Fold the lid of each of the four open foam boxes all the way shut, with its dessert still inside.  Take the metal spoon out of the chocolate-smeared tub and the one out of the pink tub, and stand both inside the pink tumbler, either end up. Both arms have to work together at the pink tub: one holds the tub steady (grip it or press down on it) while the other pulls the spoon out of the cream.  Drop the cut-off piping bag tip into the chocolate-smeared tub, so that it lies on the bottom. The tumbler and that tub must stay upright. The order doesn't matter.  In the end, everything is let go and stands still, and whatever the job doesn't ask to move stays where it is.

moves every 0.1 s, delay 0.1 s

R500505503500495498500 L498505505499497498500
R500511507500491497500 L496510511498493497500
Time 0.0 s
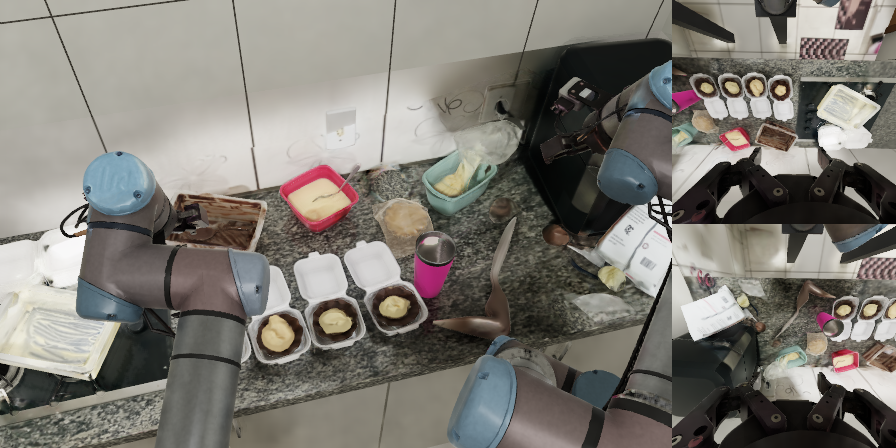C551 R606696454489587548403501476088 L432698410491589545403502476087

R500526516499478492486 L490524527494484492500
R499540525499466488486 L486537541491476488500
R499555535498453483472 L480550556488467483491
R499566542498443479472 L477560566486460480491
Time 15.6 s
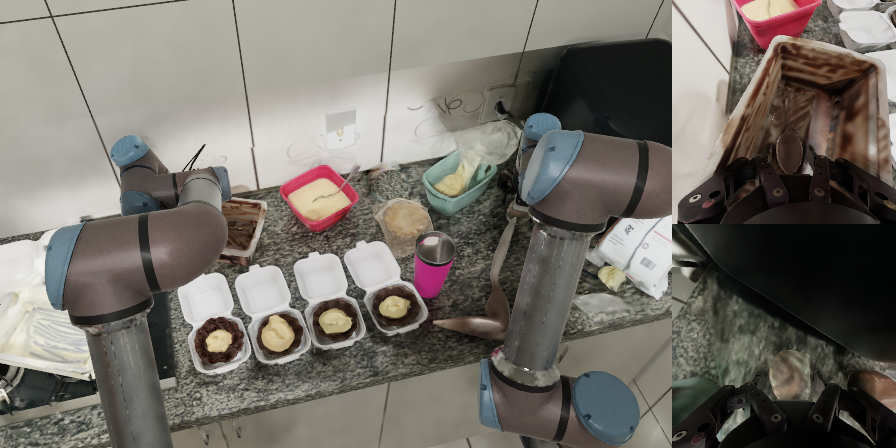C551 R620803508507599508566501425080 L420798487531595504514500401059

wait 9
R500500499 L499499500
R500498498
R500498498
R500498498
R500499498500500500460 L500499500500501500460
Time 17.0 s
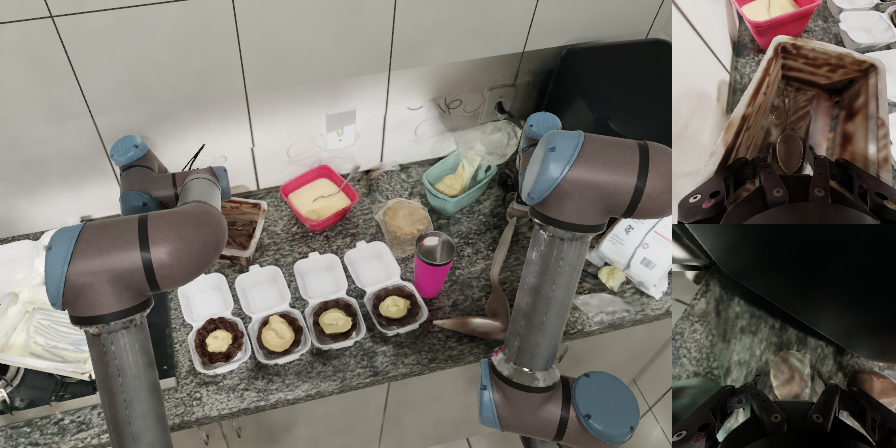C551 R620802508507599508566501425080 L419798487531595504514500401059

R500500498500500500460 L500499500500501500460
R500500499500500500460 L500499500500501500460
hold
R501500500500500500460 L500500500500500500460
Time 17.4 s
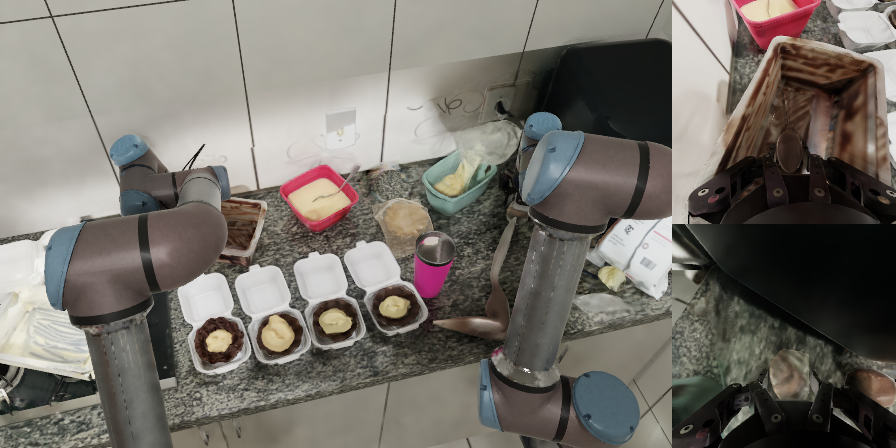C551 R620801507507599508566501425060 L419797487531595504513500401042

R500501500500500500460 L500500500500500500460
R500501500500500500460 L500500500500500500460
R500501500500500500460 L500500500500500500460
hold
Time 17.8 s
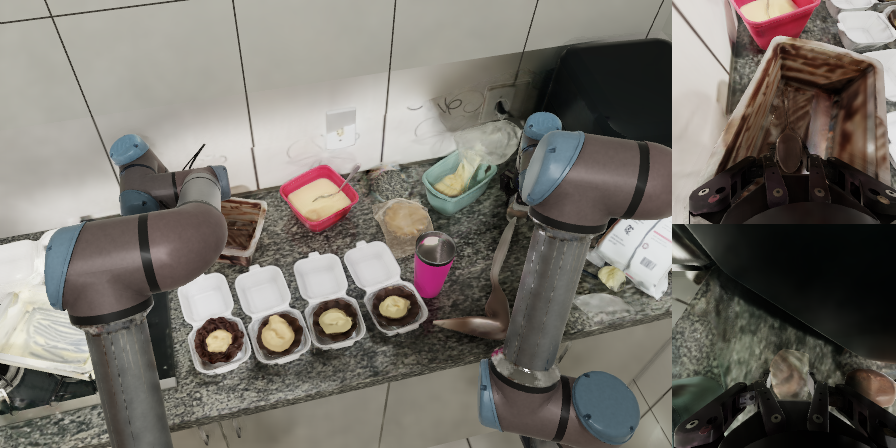C551 R620801507507599508566501425060 L419797487531595504513500401042

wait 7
R500496503 L498493500
R499490507 L496485500
R498478508 L490467499
R497466510 L485451498
R495452504 L483433496
R493442498 L482419494
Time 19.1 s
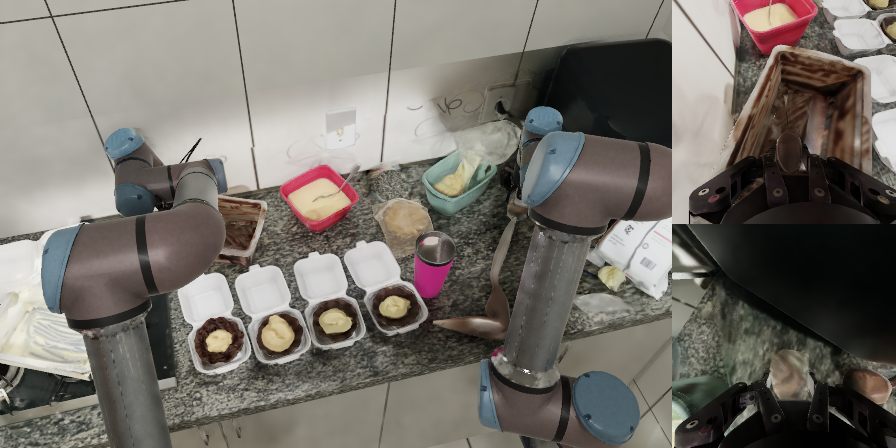C551 R620797509507599508566501425060 L417791487531595504513499401042

R488429487500504501490 L502418488503511507490
R482419478499509502490 L521420483506521513490
R474414469498520504490 L548429477509533520490
R467412463497529506490 L570438472510541525490
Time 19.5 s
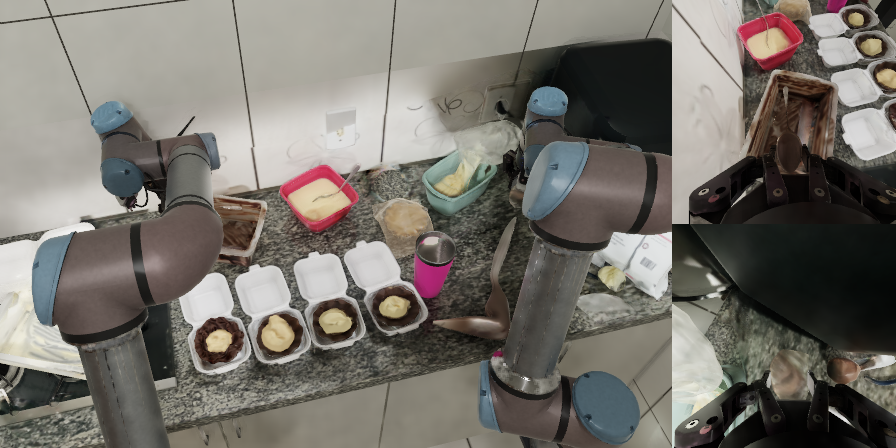C551 R617782506507600507564501423060 L416772485527596504506502400042

R464416461496535507490 L583445468511546528490
R463421460496537507490 L591448467512549529490
R469436467496531506490 L595451467512550530490
R475450474497525505490 L597452467513551530490
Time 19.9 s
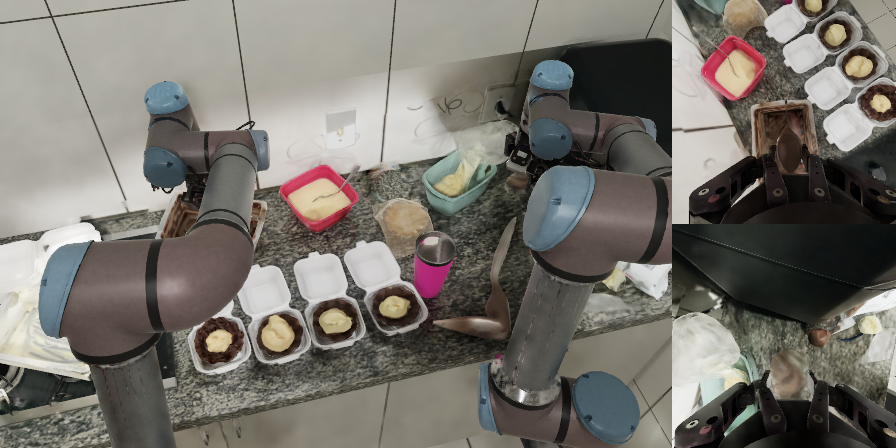C551 R608760496502600502538501407060 L438756477504600507463508407042

R484467483498517503490 L599455467513551529490
R490480490499510502490 L600457467513551529490
R494489495500506501490 L602459468518551522490
R497494498 L604461469523552514490
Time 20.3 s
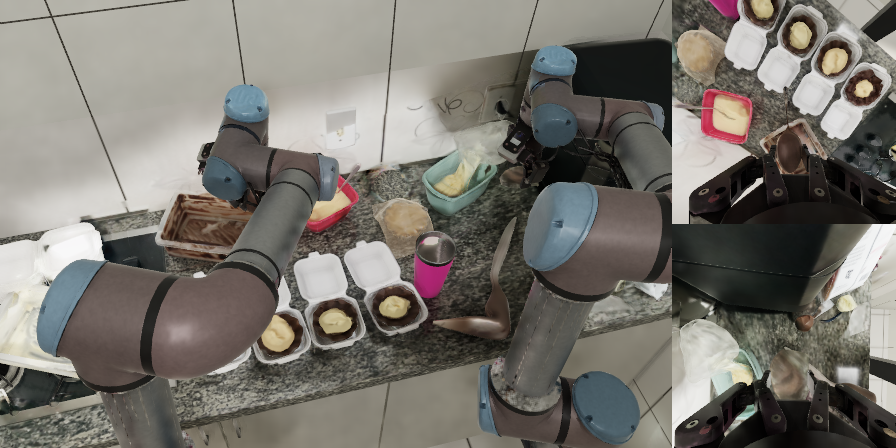C551 R605753492500600501526500403060 L459747471487597519431505428042

R498496500 L606464470526553507490
R499497501 L608466470528554502490
R499498501 L610469470529554499490
L611470469529554498490
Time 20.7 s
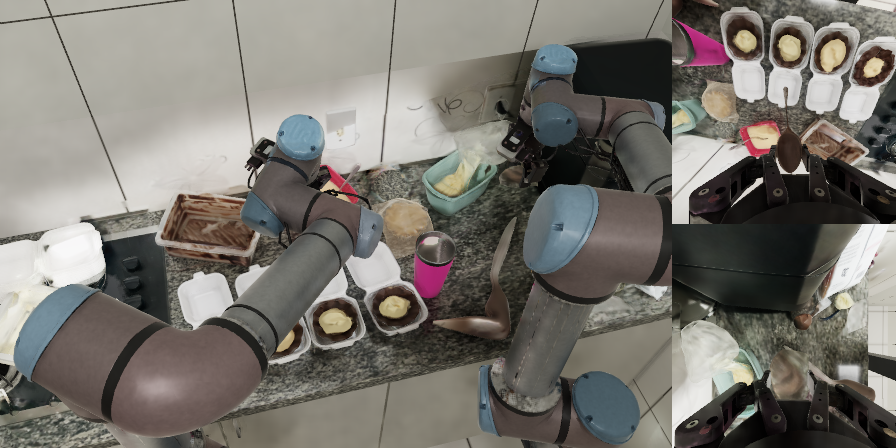C551 R604752491500600501524501403060 L484737464493590543406509466042

L611472469529554498490
L612472468529554497490
L612473468529554497490
L612473467529554497490
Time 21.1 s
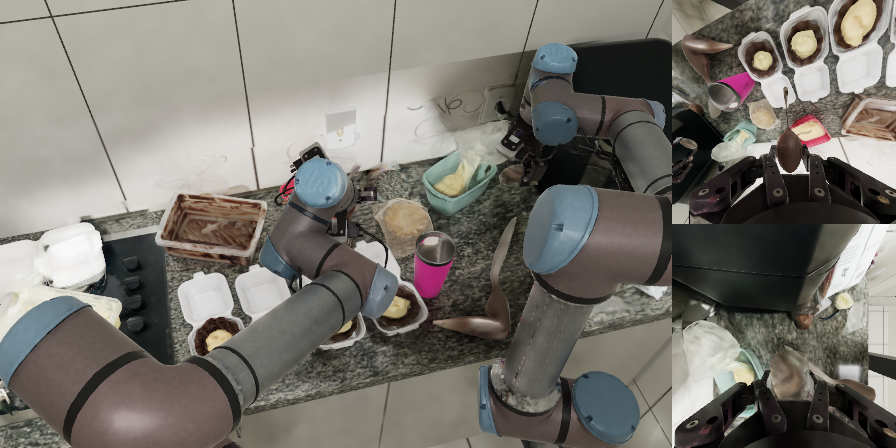C551 R604751492500600501523501403060 L511730457519577561402513513042

L611473467528553497490
L609474468528552497490
L599482481523543498490
L590489494519534499490
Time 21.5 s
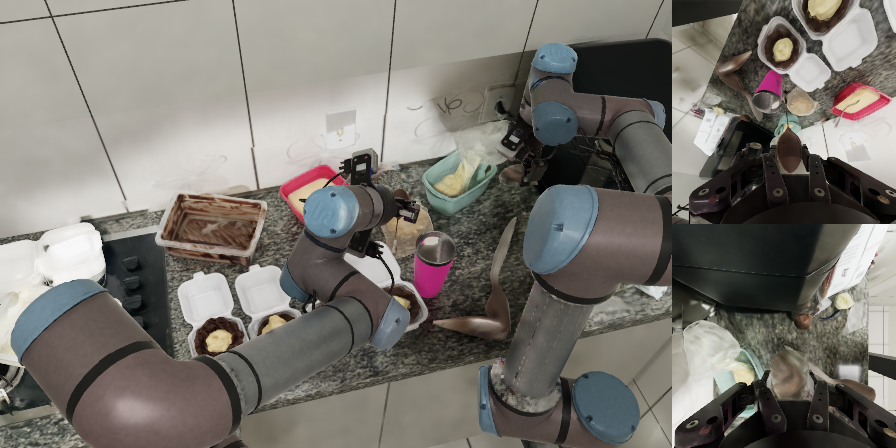C551 R604751492500600501524501403060 L541723449552560561421506561042

L570496505512522499490
L555500513508513499490
L536502512504507500490
L522503509502504500490
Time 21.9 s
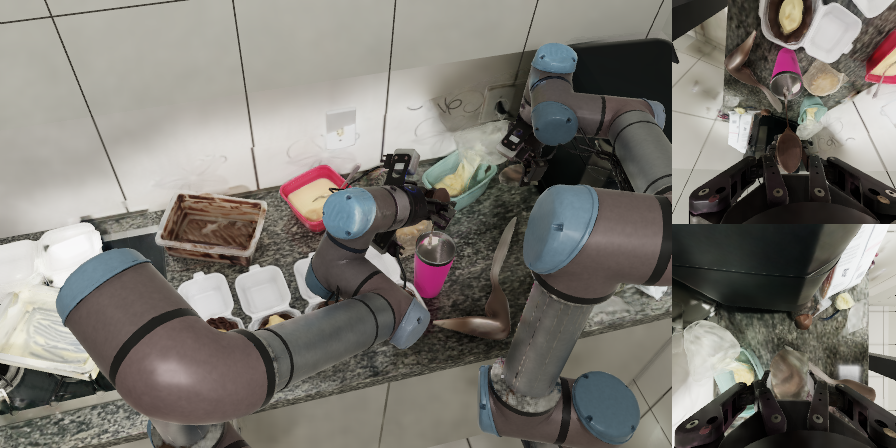C551 R604751492500600501524501403060 L557722450563553557433500574042

L512502505
L506502503
L503501501
L502501500
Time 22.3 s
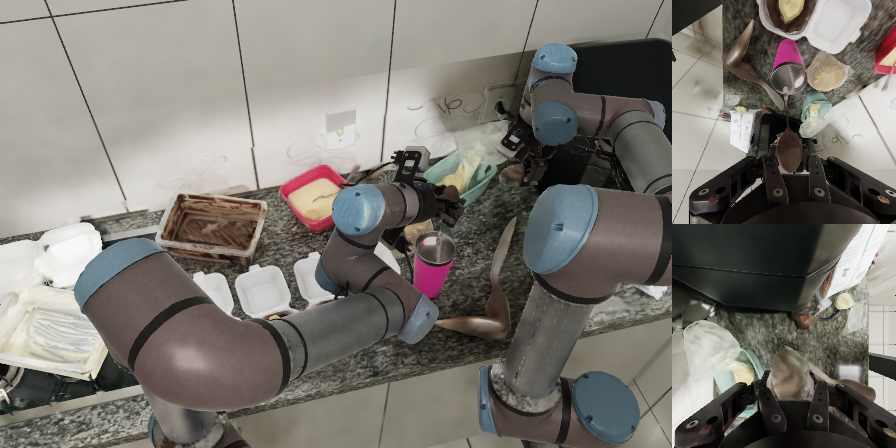C551 R604752492500600501524501403060 L560722451564553556434499575042

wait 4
L500507500
L499514500
L499532500
L498549499
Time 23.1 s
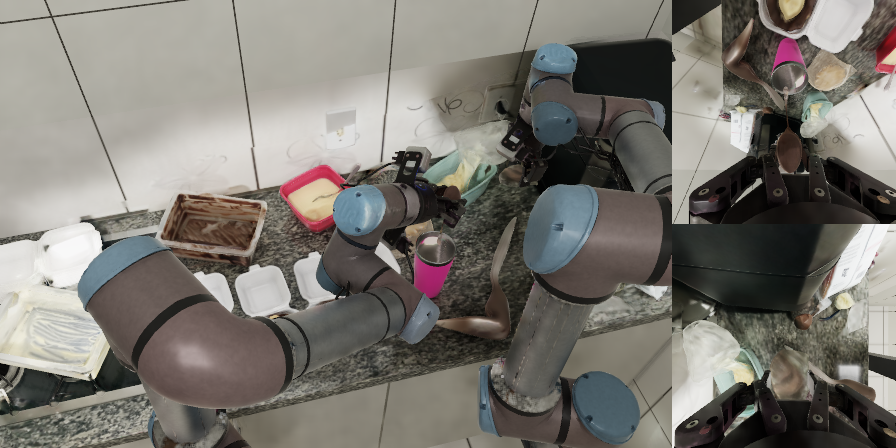C551 R604752492500600501524501403060 L560723452564553556434499575042

L497564498
L496573498
L496576497
L496575497
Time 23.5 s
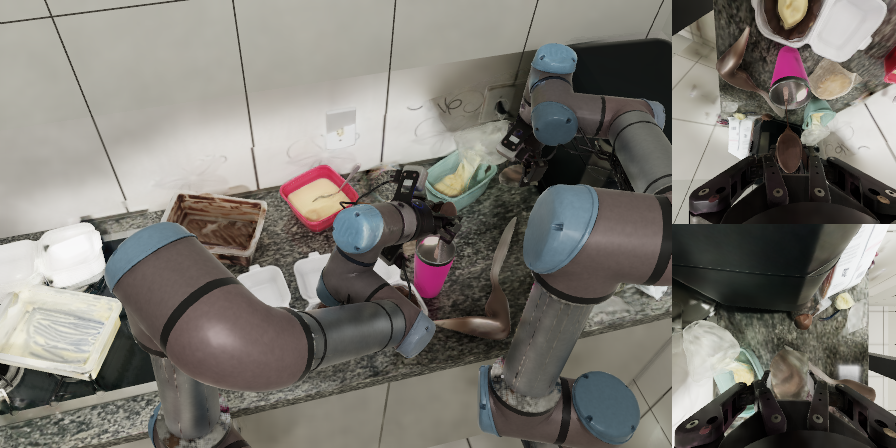C551 R604752492500600501524501403060 L560737451564553556434499575042

L496565498
L497555498
L497544499
L498536499
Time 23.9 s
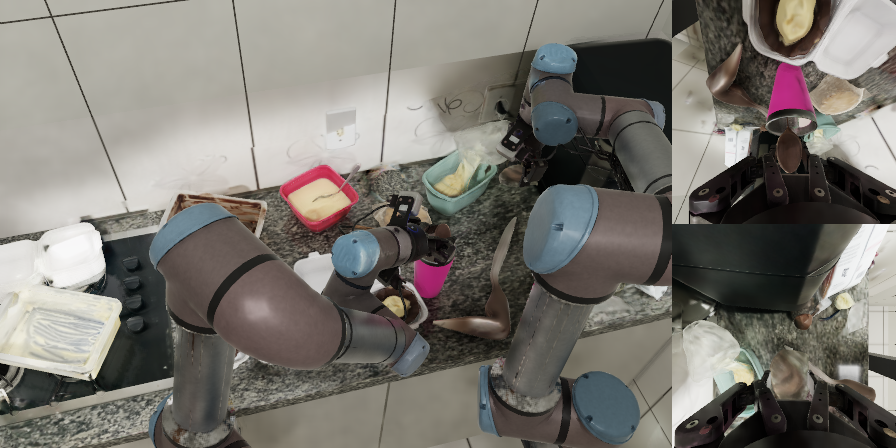C551 R604752492500600501524501403060 L559754451564553556434499575042

L498525499500499500514
L498516499500499500511
L498510499500499500511
L499505499499500500511
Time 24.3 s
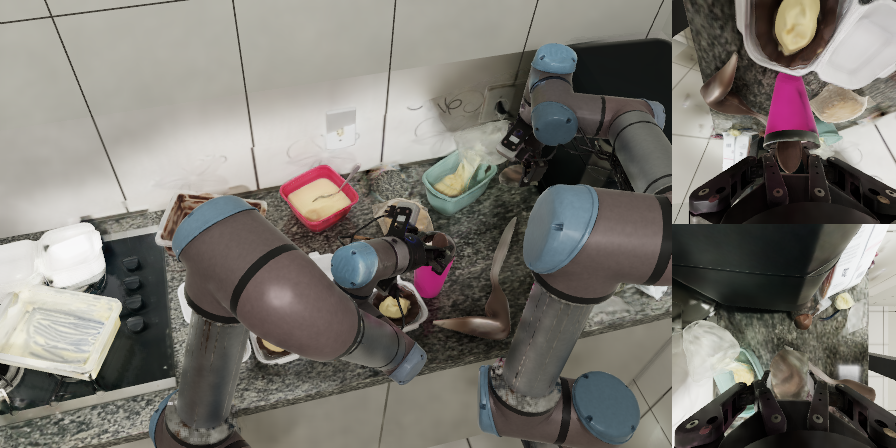C551 R604752492500600501524501403060 L559759451564553556434499575043

L499503499499500500509
L500502500
hold
hold
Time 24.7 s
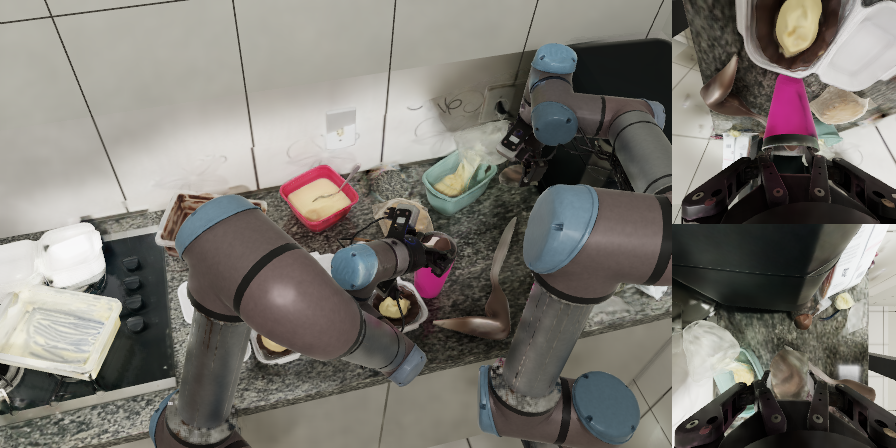C551 R604752492500600501524501403060 L559760451564553556434500575053

hold
hold
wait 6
R495499495 L497492497
R489497490500501501490 L494486495
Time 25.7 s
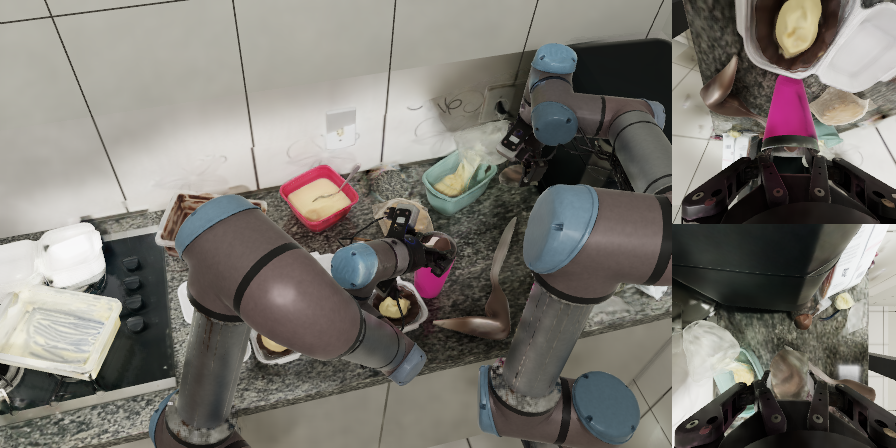C551 R604752492500600501524501403060 L559760451564553556434500575053

R473493476499502502490 L487474488
R458489462499504503490 L481466483
R442485448499506504490 L468457472
R431482438499508505490 L457452462
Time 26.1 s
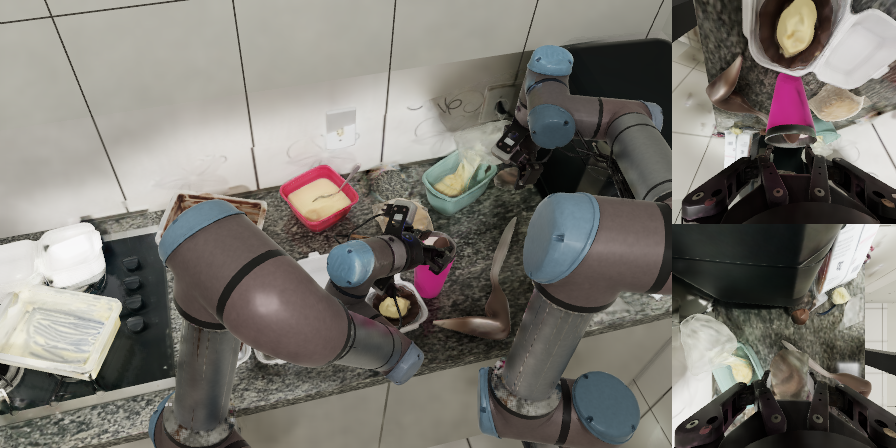C551 R599750487499600501522501402060 L557755449564553556434500575053

R424480432499509506490 L443450455
R419479428499509506490 L432449450
R415480430499509507490 L418456455496493501500
R411481433499509507490 L408463460492486502500
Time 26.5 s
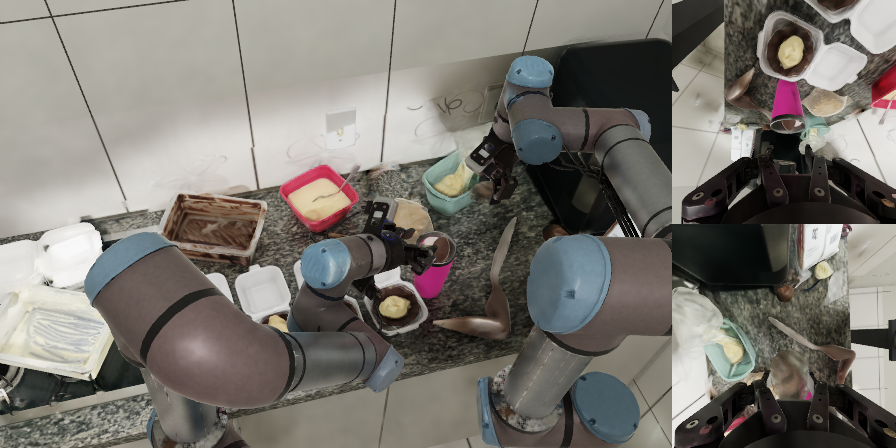C551 R581745472494600500515501401060 L544742439564553556434500575053

R405485442499510507490 L400472468488480503500
R400488449499510507490 L394479474486476504500
R395493462499509508490 L390484479485475505500
R391496473499508508490 L388487481484474505500
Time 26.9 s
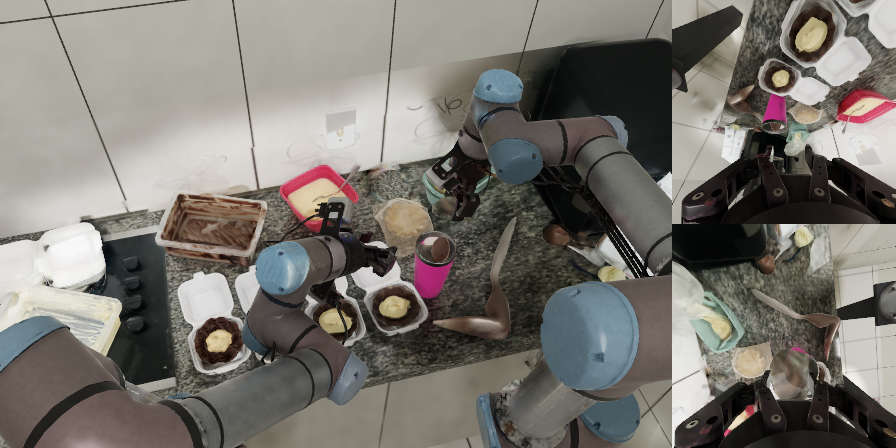C551 R556741457488599500506501400060 L518733431553560560422505563053

R389501488500507508490 L387488482484474505495
R388505500500506508490 L387487482484474504494
R389509512500506508490 L388486482484473504494
R389512521500505508490 L388486482484473504490
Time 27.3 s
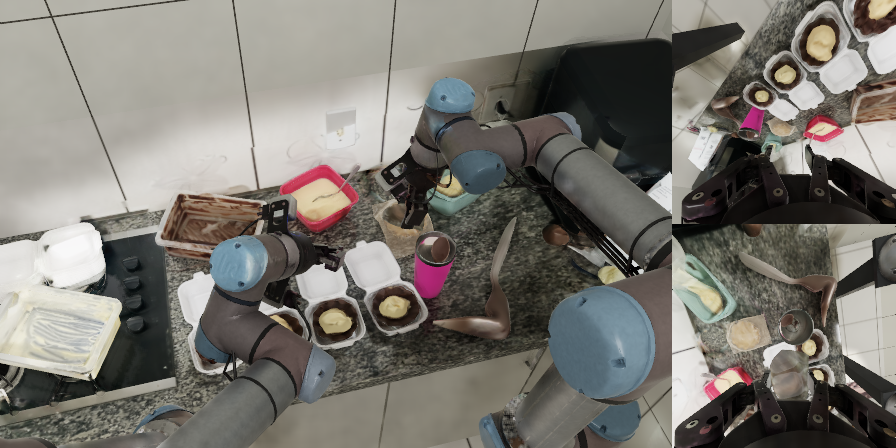C551 R533741454482598501501501400060 L495730428538569562412508546051

R390514527500505507490 L388486482484473504500
R390516531500505507490 L388485482484473504500
R391517533500505507490 L389485482484474504500
R391518533500505507490 L389485482484474504500
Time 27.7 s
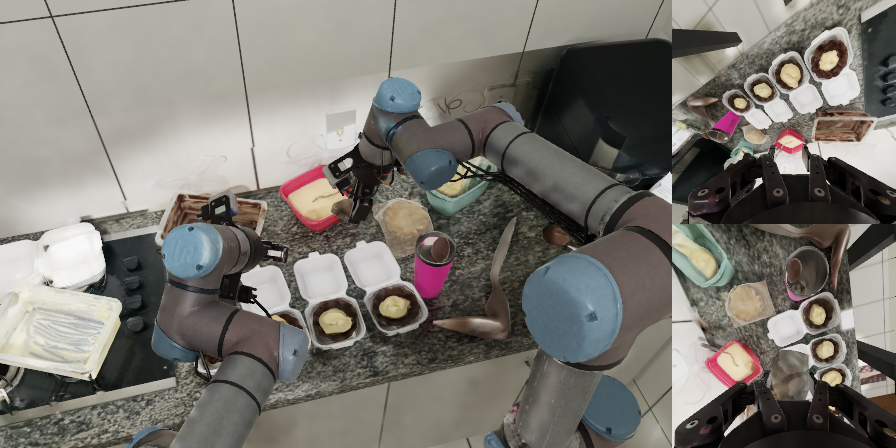C551 R507744461476597502496501400060 L468727424522578559403509524043

R391518534500505507490 L389485482484474504500
R391518534500505507490 L389486482483473504500
R391518534500505507490 L389486482483473503500
R392518534500505508490 L389486481483473503500
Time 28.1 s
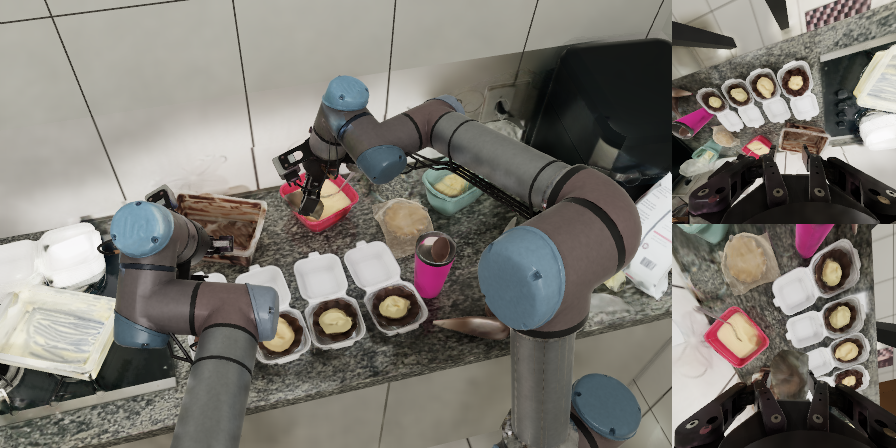C551 R479748470470595504491501400060 L438723420505586550400507498043

R395521532500505507490 L393487482484475503500
R399524531500505507490 L398487483485476503500
R414538524500503505490 L417490486488481503500
R429550518500502504490 L435492489491485502500
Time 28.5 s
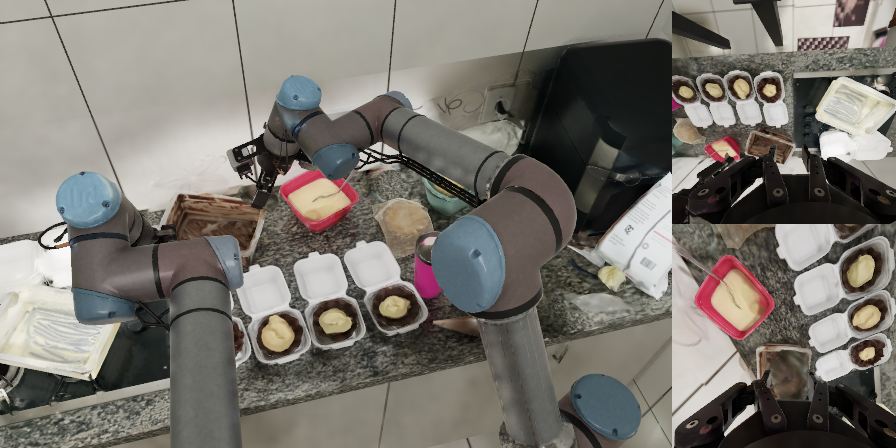C551 R457752478466594505487501401060 L416720417495592540402503479043

R448551511 L457495492494490502500
R464547506 L474498495496494501500
R477534503 L486499497498496501500
R487522501 L493500498
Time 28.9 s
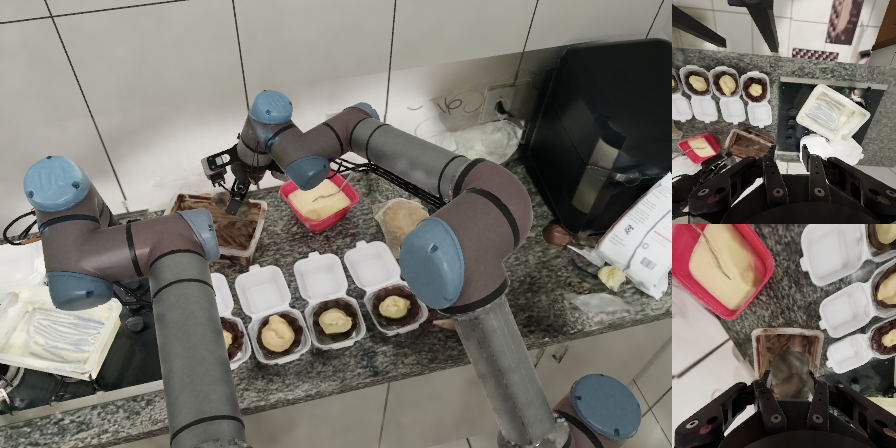C551 R443763481463593506486501401060 L403718415490594534405500470043

R493512500 L497501499
R496506499
R497503499
R498502499
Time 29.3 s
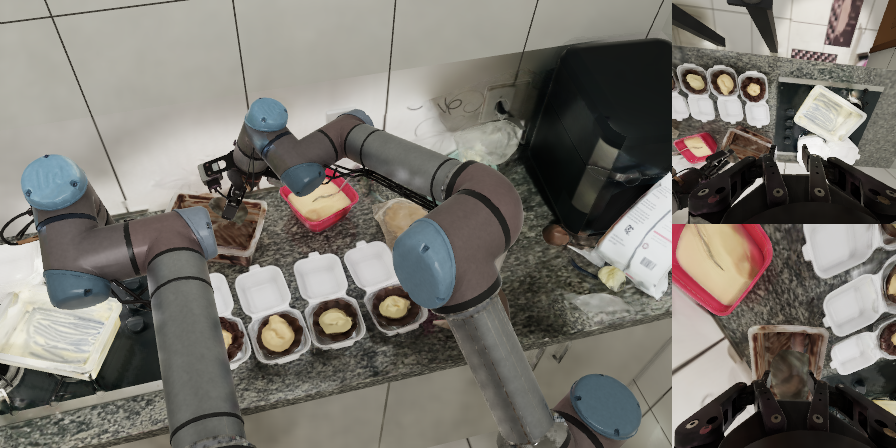C551 R441767482463593506486501401060 L402718414489594533405500468043

R498501499
hold
hold
hold
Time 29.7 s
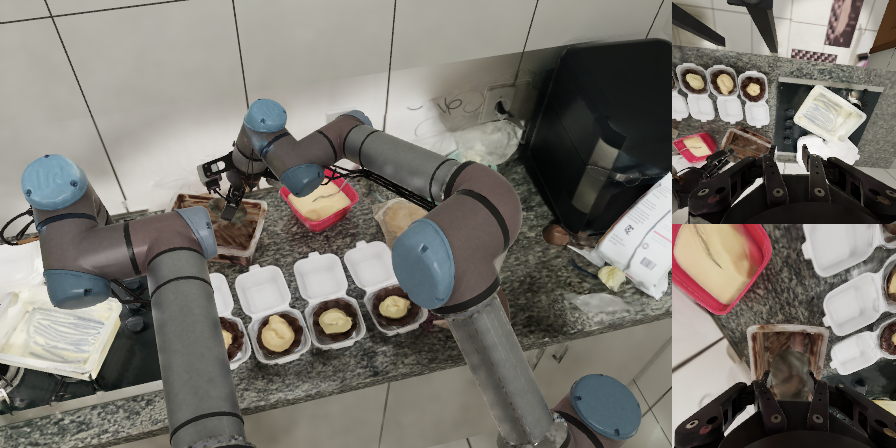C551 R440768482463593506486500401060 L402718414489594533405500468043

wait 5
R498507501
R495514502
R488531504
R482547505
R477558505
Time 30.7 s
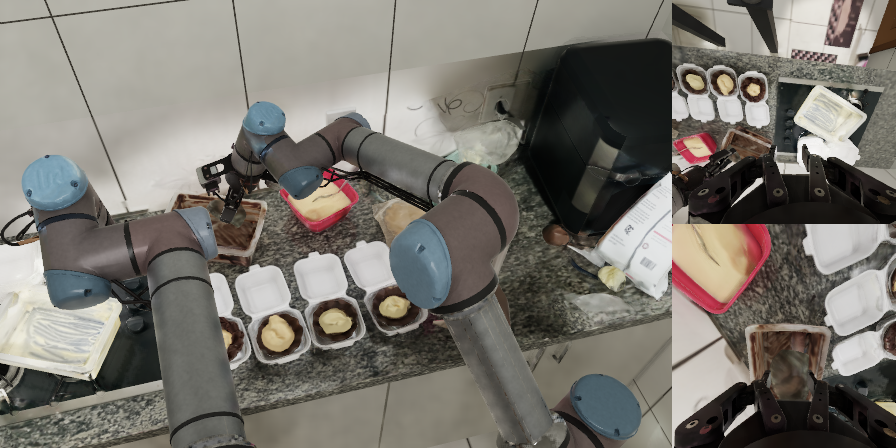C551 R439772482463593505486500401060 L402718414489594533405500468043

R474566505
R477559504
R480551503
R487535502501500500514
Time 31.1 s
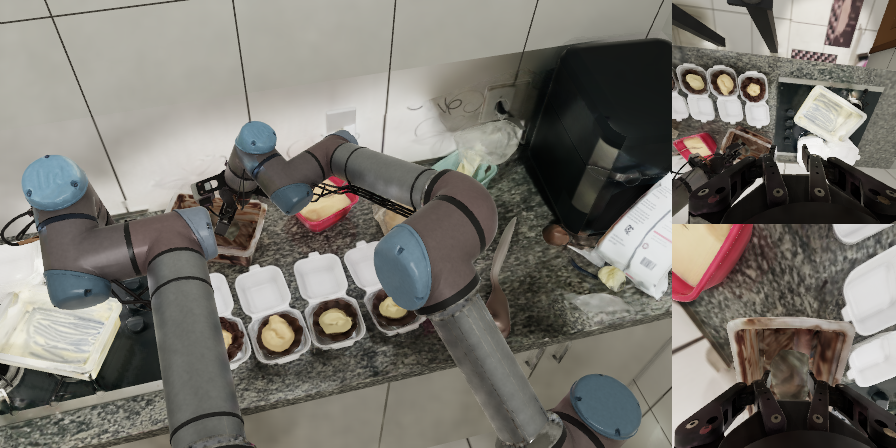C551 R434785483463593505486500401060 L402718414489594533405500468043

R492522501501500500514
R495512501501500500514
R498506501500500500514
R499503500500500500514
